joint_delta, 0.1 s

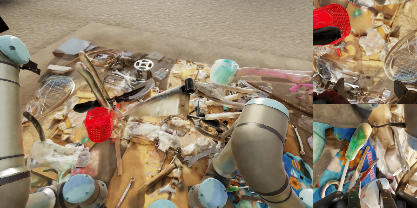R joints -35 -93 132 -84 -74 -73, 72 -560 103, 61 40 -68, 58 36 73, 28. L joints 110 -107 81 -90 -99 17, 378 529 564, 46 0 -89, -1 100 0, 88. Camera -121 -48 960, 65 2 -76, 4 -100 1

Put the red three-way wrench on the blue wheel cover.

R628463494497558461499 L500500500500500500501
